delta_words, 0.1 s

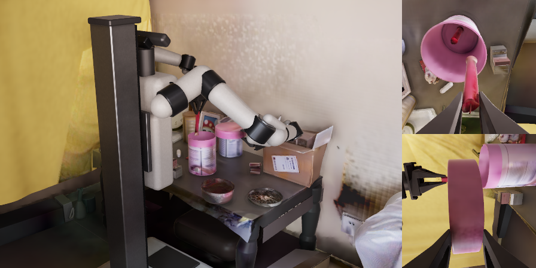R 179 646 1769, -70 13 70, 10 99 -9, 32. L -15 601 1947, 0 100 1, -64 1 -77, 17. Camera 905, 0 34 94, 100 0 0

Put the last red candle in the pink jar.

R up 2 away 1 tipaway 0 close 32 L right 3 up 3 away 14 cw 1 close 17
